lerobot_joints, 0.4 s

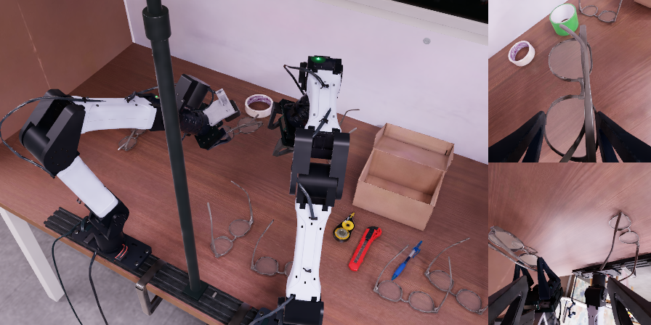R joints 22 119 119 -85 -32 72, 345 -10 221, -14 52 -84, -77 -60 -24, 76. L joints -15 74 45 -14 3 23, 353 144 170, 69 -25 -68, -53 -81 -25, 49. Camera -430 -374 1021, 60 35 -72, 50 -87 0
{"right_j1.pos": 21.7, "right_j2.pos": 118.5, "right_j3.pos": 118.5, "right_j4.pos": -85.3, "right_j5.pos": -32.0, "right_j6.pos": 72.2, "right_grip.pos": 81, "left_j1.pos": -15.5, "left_j2.pos": 74.2, "left_j3.pos": 45.4, "left_j4.pos": -14.1, "left_j5.pos": 3.2, "left_j6.pos": 22.9, "left_grip.pos": 52}

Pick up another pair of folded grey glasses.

{"right_j1.pos": 25.2, "right_j2.pos": 120.8, "right_j3.pos": 127.2, "right_j4.pos": -86.2, "right_j5.pos": -26.3, "right_j6.pos": 71.5, "right_grip.pos": 81, "left_j1.pos": -22.8, "left_j2.pos": 66.7, "left_j3.pos": 44.8, "left_j4.pos": -18.8, "left_j5.pos": 0.6, "left_j6.pos": 26.4, "left_grip.pos": 41}
